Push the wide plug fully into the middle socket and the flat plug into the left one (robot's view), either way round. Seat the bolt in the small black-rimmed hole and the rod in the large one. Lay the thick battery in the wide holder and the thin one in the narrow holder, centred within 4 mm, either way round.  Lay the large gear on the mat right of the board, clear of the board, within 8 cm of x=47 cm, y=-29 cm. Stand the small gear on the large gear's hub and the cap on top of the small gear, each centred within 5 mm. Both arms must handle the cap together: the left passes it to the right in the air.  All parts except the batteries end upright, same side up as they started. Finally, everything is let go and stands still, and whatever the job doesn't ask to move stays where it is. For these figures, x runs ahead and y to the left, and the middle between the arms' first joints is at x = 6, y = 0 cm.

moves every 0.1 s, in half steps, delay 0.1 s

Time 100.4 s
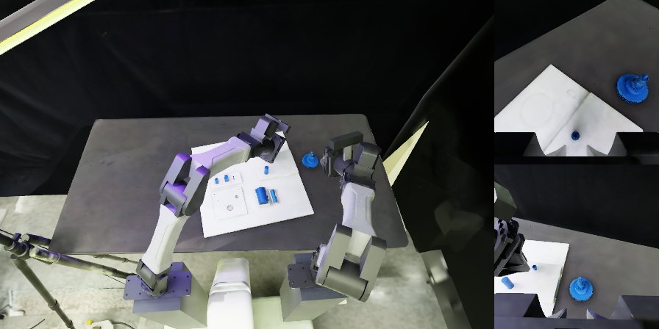C556 R563697387470542586595501532026 L520719406543572554578500437026

L502496504
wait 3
L504518504
L505532509
L507544511
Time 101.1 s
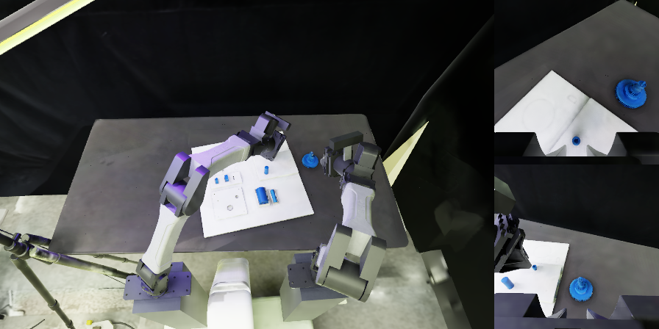C556 R563697387470542586595501532026 L521718408545571555578500437026

L507550511
L505532509
L503514506
L504498504
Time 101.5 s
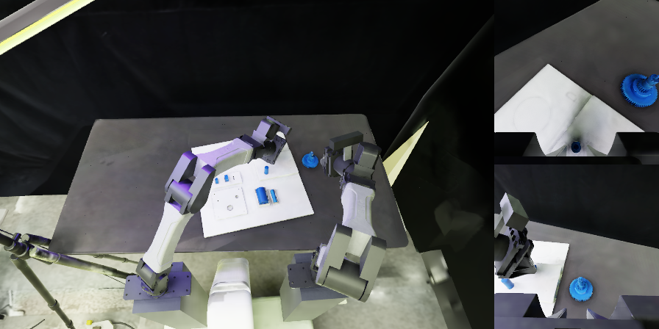C556 R563697387470542586595501532026 L522725409544572554578500437026

L504494504
L502496502
L502496502
hold
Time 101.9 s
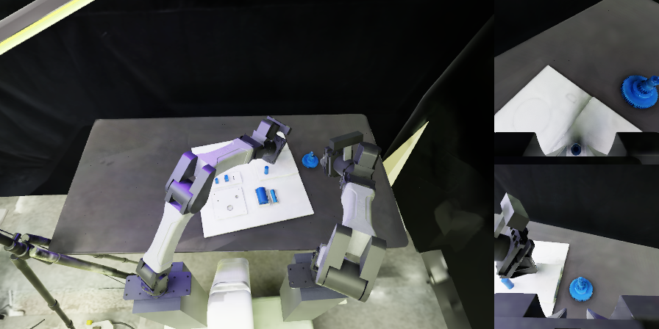C556 R563697387470542586595501532026 L522725409544571554578500437026

hold
hold
L498500500500500500473
L498500498500500500473
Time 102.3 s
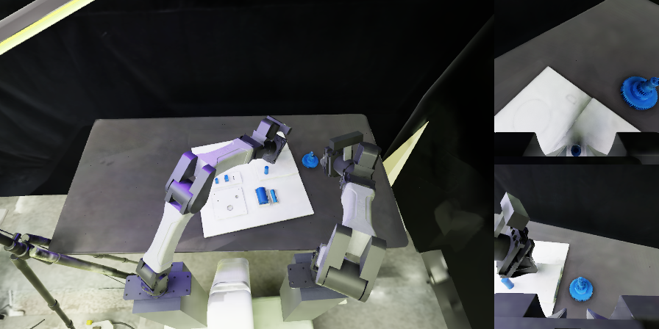C556 R563697387470542586595501532026 L522724409544571555578500437019

L498500498500500500487
L500500498498500500491
L498500496498500500491
L498502496498500500491
L498496496
L500490496500500500491
L500482496
L498474498502500498491
L500464498
L500454498504500496491
L500444498505500494491
L500434498507500495491
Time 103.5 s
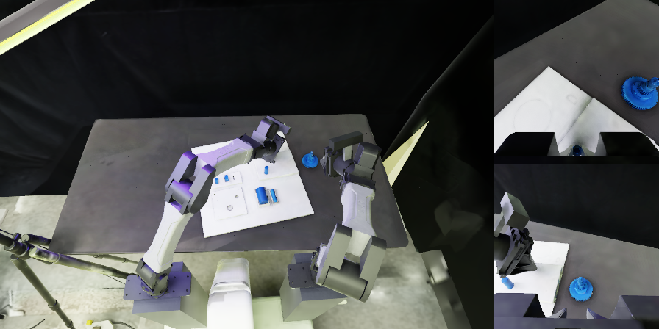C556 R563697387470542586595501532026 L522724410544571555578500437010

L491412487507500495491
L482398476507500495491
L462372452507500495491
L446358433507500495491
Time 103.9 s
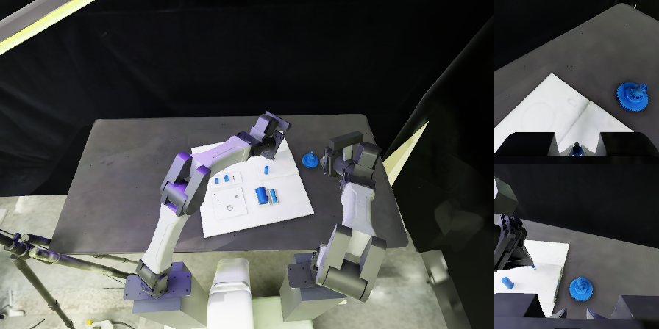C556 R563697387470542586595501532026 L521715408546569556578500437010

L432390415507500495491
L425430406507500495491
L417496398504498496491
L417538402506498497491
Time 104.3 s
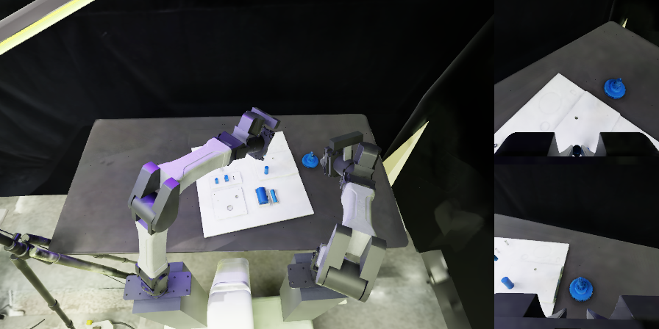C556 R563697387470542586595501532026 L510699395548565559577500437010

L424552412509498495491
L435542427513498491491
L447520443517498486491
L453510449522498484491
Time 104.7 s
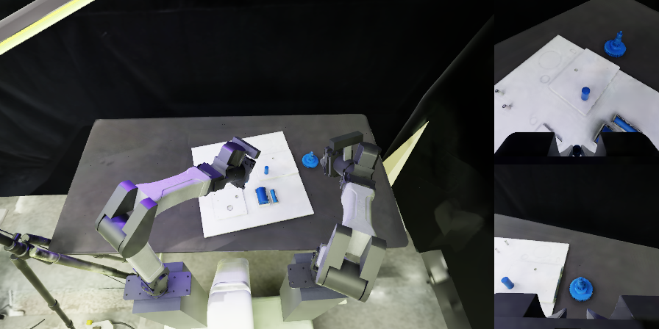C556 R563697387470542586595501532026 L495713376546568557578500437010

L464512460522498484491
L473520469517498486491
L489520491515498489491
L499516506513498491491
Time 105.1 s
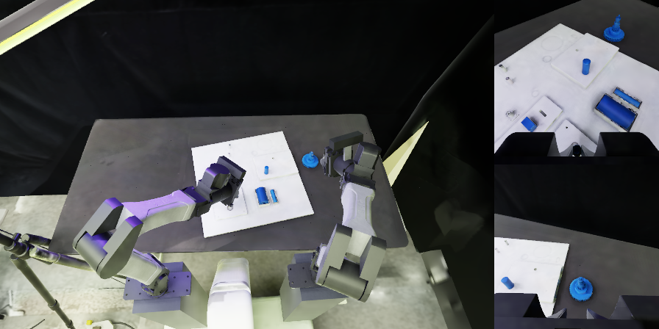C556 R563697387470542586595501532026 L487720366549563560578500437010

L509504515511498491491
L509506515509498493491
L503508510504498496491
L500510504
